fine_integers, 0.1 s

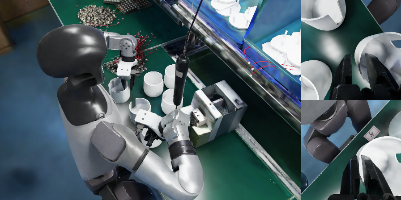R 131 -55 68, -35 39 -85, 73 68 1, 6. L 173 170 67, -25 -32 -91, -79 61 0, 19. Camera -65 -434 815, 30 54 -79, 87 -48 0
13086,-5534,6785,-10456,-23984,-3116,590,17260,17049,6748,12210,-24712,2521,1863

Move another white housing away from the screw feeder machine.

13406,-6983,7983,-10108,-24116,-2884,0,17141,17002,7958,12222,-24574,2558,1870
